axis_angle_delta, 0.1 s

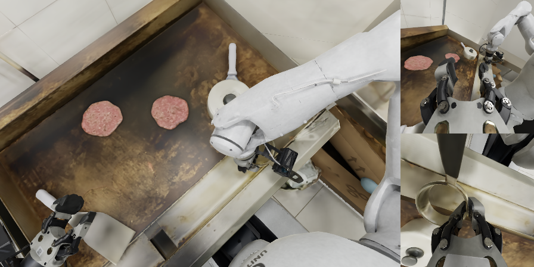R 239 -189 47, -37 -14 -92, -37 93 1, 4. L 424 189 242, 24 -97 -1, -90 -23 38, 49. Camera 277 -14 752, 19 -17 -97, -67 -74 0

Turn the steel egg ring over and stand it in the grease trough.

right position: -0.3 -0.2 -2.5; rotation: -0.28 0.07 0.96 3.8; gripper: 0.0
left position: 0.0 0.0 0.0; rotation: -0.54 0.79 -0.27 0.1; gripper: 5.0
